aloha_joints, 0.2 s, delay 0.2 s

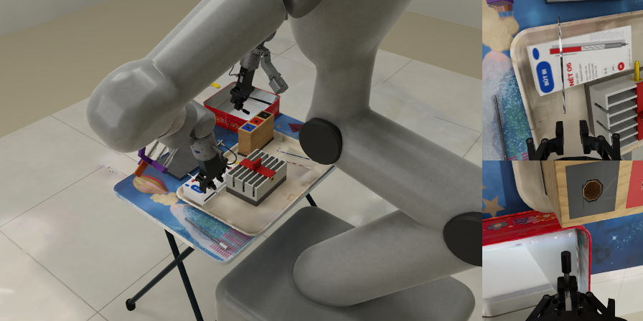R joints 54 33 -96 -64 -61 -34 27, 440 -169 75, 13 18 -97, -4 98 18, 5. L joints -28 57 85 -105 -105 19 31, 232 154 88, 13 -33 -94, -5 -94 33, 19. Camera -432 811 860, 53 -60 -61, -75 -66 0
[-0.484, 0.988, 1.491, -1.830, -1.830, 0.338, 0.542, 0.27, 0.942, 0.581, -1.671, -1.110, -1.058, -0.599, 0.467, 0.07]

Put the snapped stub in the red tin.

[-0.487, 0.974, 1.498, -1.807, -1.821, 0.344, 0.549, 0.28, 0.884, 0.537, -1.715, -1.007, -1.128, -0.510, 0.531, 0.00]
